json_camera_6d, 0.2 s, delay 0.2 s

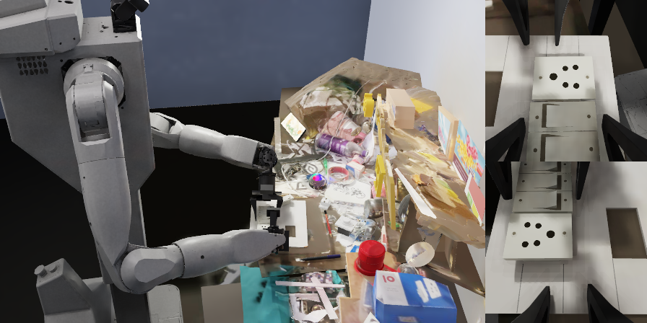R 99 263 1900, 5 16 99, 100 3 -5, 31. L 80 195 1978, -4 98 -19, -100 -3 4, 66. Base. Camera 1307, 0 -83 -56
{"right": {"position": [0.099, 0.263, 1.900], "rotation": [0.033, -0.988, 0.154, 0.998, 0.025, -0.050], "gripper": 0.031}, "left": {"position": [0.080, 0.195, 1.978], "rotation": [-0.037, -0.188, -0.982, -0.998, -0.034, 0.044], "gripper": 0.066}, "base": [0.000, 0.000, 0.000]}

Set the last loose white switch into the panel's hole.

{"right": {"position": [0.099, 0.271, 1.901], "rotation": [0.050, -0.983, 0.179, 0.997, 0.039, -0.062], "gripper": 0.031}, "left": {"position": [0.084, 0.168, 1.962], "rotation": [-0.016, -0.181, -0.983, -0.999, -0.029, 0.022], "gripper": 0.065}, "base": [0.000, 0.000, 0.000]}
